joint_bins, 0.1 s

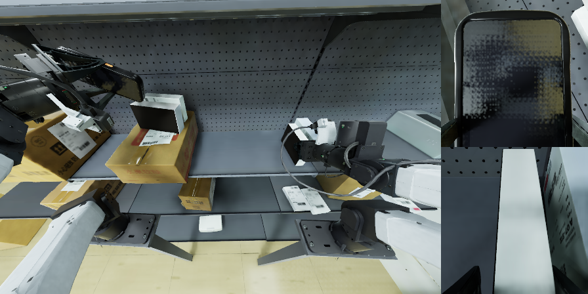R joints 3 46 8 7 0 0, 275 -292 82, 86 6 -51, 7 -100 0, 48. L joints 39 27 32 1 71 113, 216 279 337, 84 -54 4, 29 40 -87, 71. Camera -79 3 417, 71 4 -70, 4 -100 -2

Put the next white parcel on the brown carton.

128 132 128 132 128 128 124 128 128 128 128 128 128 129
